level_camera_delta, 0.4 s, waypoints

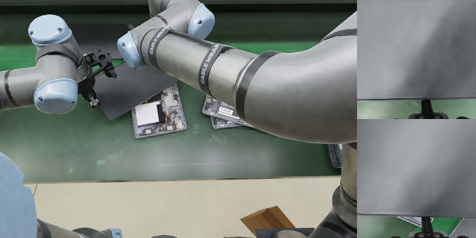R -33 696 531, 1 100 0, -57 1 82, 0. L -260 696 370, 0 100 0, 58 0 -82, 0. Camera 747, 1 91 41, 100 -1 0

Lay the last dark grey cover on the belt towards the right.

R532497511500505501500 L529498525501505500501
